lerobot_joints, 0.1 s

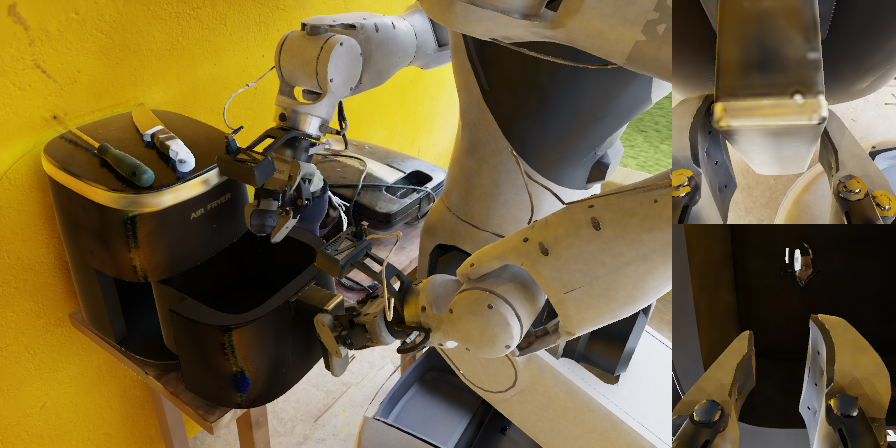R joints -28 -104 0 -75 -26 1 66, 260 282 211, 0 47 -88, 100 0 0, 22. L joints 168 -96 -99 -121 88 -11 13, 131 302 129, 85 5 -53, 5 -100 0, 42. Camera -204 737 619, 52 -68 -52, -80 -61 0
{"right_j1.pos": -27.9, "right_j2.pos": -104.2, "right_j3.pos": -0.4, "right_j4.pos": -75.3, "right_j5.pos": -26.3, "right_j6.pos": 0.9, "right_j7.pos": 66.3, "right_grip.pos": 17, "left_j1.pos": 167.6, "left_j2.pos": -96.0, "left_j3.pos": -98.6, "left_j4.pos": -120.9, "left_j5.pos": 88.3, "left_j6.pos": -10.6, "left_j7.pos": 12.9, "left_grip.pos": 33}

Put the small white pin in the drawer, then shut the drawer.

{"right_j1.pos": -26.6, "right_j2.pos": -100.1, "right_j3.pos": 1.4, "right_j4.pos": -82.0, "right_j5.pos": -25.3, "right_j6.pos": 2.4, "right_j7.pos": 68.6, "right_grip.pos": 18, "left_j1.pos": 162.2, "left_j2.pos": -95.8, "left_j3.pos": -98.8, "left_j4.pos": -122.0, "left_j5.pos": 87.7, "left_j6.pos": -10.6, "left_j7.pos": 6.5, "left_grip.pos": 0}
